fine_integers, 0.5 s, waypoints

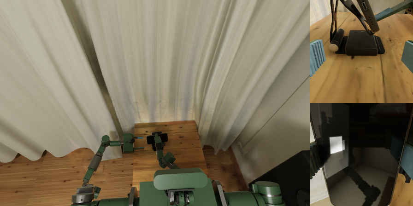R 518 58 109, 87 10 -48, -48 -6 -88, 81. L 513 180 72, 10 -96 -26, -99 -10 0, 86. Camera -87 66 1293, 64 -1 -77, -4 -100 -3
51792,5848,10949,-16428,14597,-8671,8053,51288,17950,7165,14837,-13382,11344,8580

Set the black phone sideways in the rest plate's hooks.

51770,5512,9079,-16477,14600,-8731,4003,51280,17952,7129,14819,-13401,11332,8597
